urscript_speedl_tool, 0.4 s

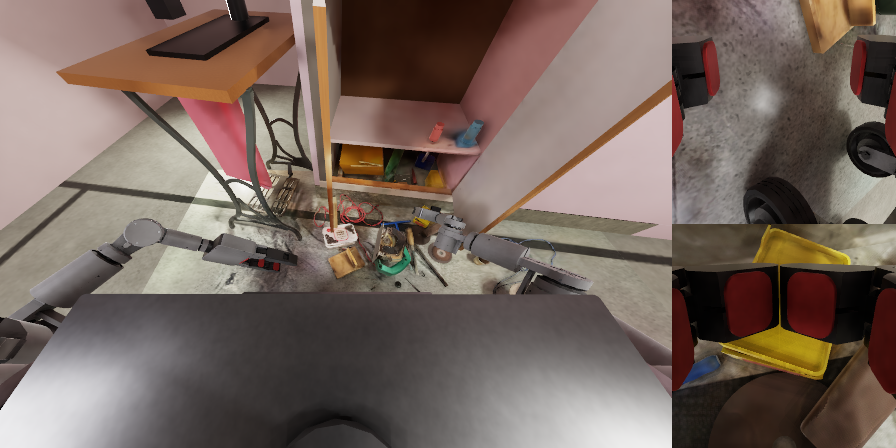R 505 871 626, 24 74 62, 94 0 -35, 1. L -222 774 288, 69 73 6, 73 -68 -6, 106. Base. Camera 931, 0 84 54, 100 0 0

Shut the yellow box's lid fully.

speedl(in_tool([-0.010, -0.004, 0.012, 0.00, 0.00, 0.00]), a=5) # right
rq_move(255) # right
speedl(in_tool([0.000, 0.000, 0.000, 0.00, 0.00, 0.00]), a=5) # left
rq_move(0) # left
set_base([0.000, 0.000, 0.000])
